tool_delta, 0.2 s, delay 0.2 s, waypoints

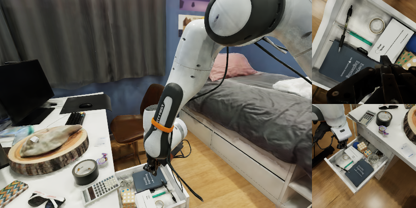R -22 575 547, -2 100 2, -62 1 -79, 0. Camera 526, -1 37 93, 100 3 0

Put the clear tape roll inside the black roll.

R513497530500500500524
